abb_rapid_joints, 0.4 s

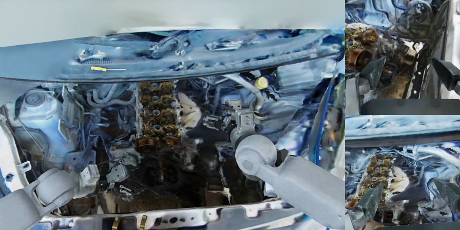R joints -80 -28 65 123 142 -22 43, 546 -219 1116, 81 12 -58, 14 -99 -1, 88. L joints 96 22 -67 -130 -86 23 22, 365 59 991, 25 -71 -65, -95 -32 -2, 78. Camera 49 -42 1960, 50 -2 -87, -7 -100 -1
T_ROB_R: MoveAbsJ [-79.5,-28.0,64.9,123.4,142.1,-21.9,43.1], vmax, fine, tool0;
T_ROB_R: g_MoveTo 88.2;
T_ROB_L: MoveAbsJ [96.2,22.2,-66.8,-130.3,-85.7,23.2,21.9], vmax, fine, tool0;
T_ROB_L: g_MoveTo 77.7;

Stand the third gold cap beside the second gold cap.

T_ROB_L: MoveAbsJ [103.0,33.1,-69.5,-128.8,-105.8,16.2,-8.0], vmax, fine, tool0;
T_ROB_L: g_MoveTo 77.5;
